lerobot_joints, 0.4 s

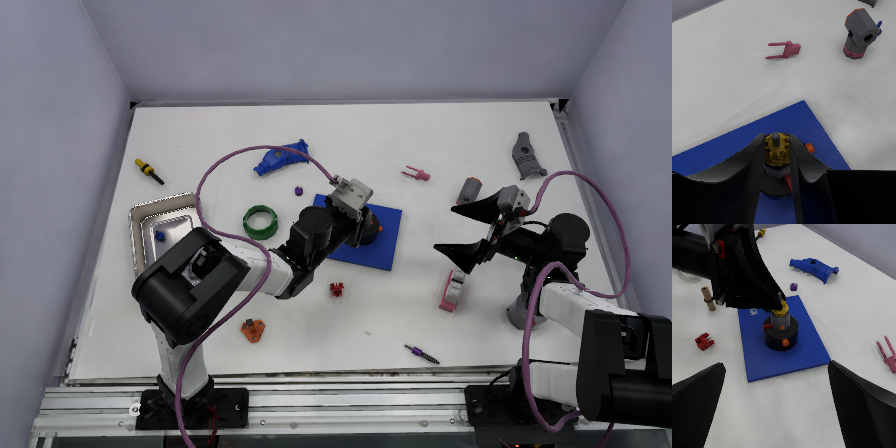R joints -7 72 19 55 -69 0, 289 -179 176, 46 89 0, 89 -46 1, 86. L joints -44 105 43 53 -4 0, 366 -23 112, 76 -63 -16, -64 -77 0, 20. Camera -155 47 969, 50 -1 -87, -1 -100 1
{"right_j1.pos": -7.0, "right_j2.pos": 72.5, "right_j3.pos": 19.1, "right_j4.pos": 54.5, "right_j5.pos": -69.0, "right_j6.pos": -0.3, "right_grip.pos": 100, "left_j1.pos": -43.5, "left_j2.pos": 105.0, "left_j3.pos": 43.0, "left_j4.pos": 52.8, "left_j5.pos": -3.7, "left_j6.pos": 0.5, "left_grip.pos": 23}

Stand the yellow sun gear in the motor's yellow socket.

{"right_j1.pos": -7.0, "right_j2.pos": 72.5, "right_j3.pos": 19.1, "right_j4.pos": 54.5, "right_j5.pos": -69.0, "right_j6.pos": -0.3, "right_grip.pos": 100, "left_j1.pos": -45.6, "left_j2.pos": 105.0, "left_j3.pos": 43.9, "left_j4.pos": 50.6, "left_j5.pos": -10.1, "left_j6.pos": -0.6, "left_grip.pos": 0}
